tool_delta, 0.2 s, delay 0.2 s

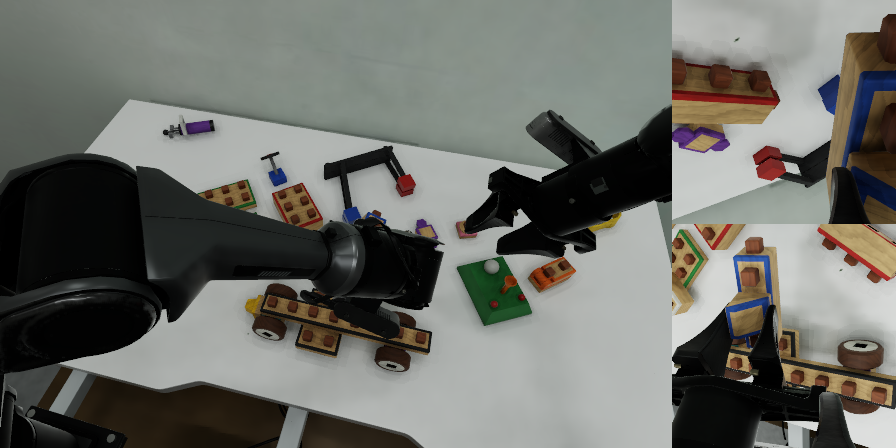R 184 411 275, -49 85 19, 82 53 -22, 47. L 48 502 316, -8 77 63, -91 -32 28, 31. Camera 643, 0 82 57, 100 0 0

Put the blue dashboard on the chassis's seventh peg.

R524456547488497510499 L504489501504493515469
